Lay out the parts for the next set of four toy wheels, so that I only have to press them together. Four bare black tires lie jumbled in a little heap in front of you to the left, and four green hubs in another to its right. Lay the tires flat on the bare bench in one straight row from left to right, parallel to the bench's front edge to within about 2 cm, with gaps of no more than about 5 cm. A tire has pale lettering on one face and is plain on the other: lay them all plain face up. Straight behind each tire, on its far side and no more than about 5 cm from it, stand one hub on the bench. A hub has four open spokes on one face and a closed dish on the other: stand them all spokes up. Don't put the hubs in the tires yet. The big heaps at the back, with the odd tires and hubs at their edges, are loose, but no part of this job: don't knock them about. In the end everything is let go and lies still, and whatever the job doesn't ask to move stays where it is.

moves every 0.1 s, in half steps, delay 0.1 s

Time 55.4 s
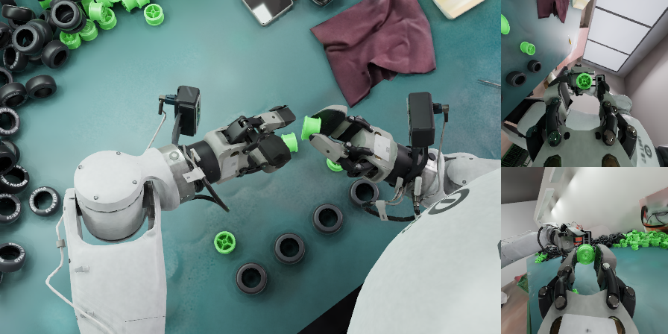C574 R519685316412462530514539591032e642670276 L513687316585526547509407536049e471666210

L539506502
L534508501
L522506502
L514504501
L509502502500500500477
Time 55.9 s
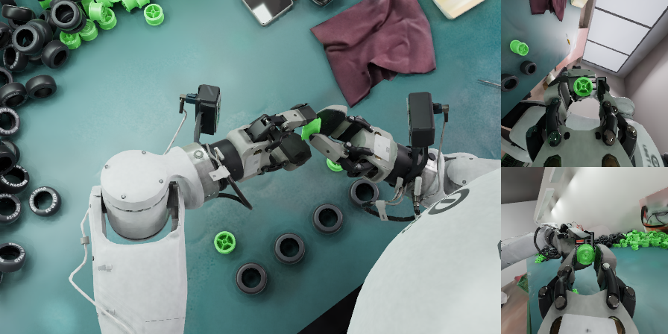C574 R519685316412462530514539591033e642670276 L520688317584526547508407536049e474668209

L506502499500500500477
L503504500499500502486e491496498
L503502500500500500494e491496498
R498500499500498500516 L504500498500500500494
R498500499500498500517 L501500498500500500494
